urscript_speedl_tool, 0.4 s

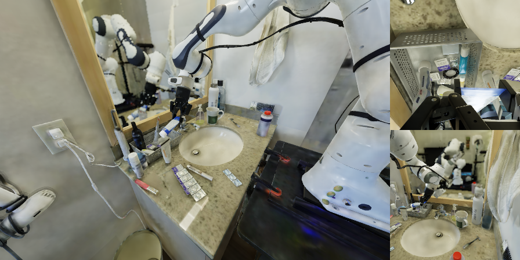R -95 299 617, -23 88 -42, 77 -10 -63, 51. Camera 440, 0 51 86, 100 0 0

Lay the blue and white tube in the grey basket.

speedl(in_tool([-0.001, -0.002, -0.001, 0.00, 0.00, 0.00]), a=5)
rq_move(222)
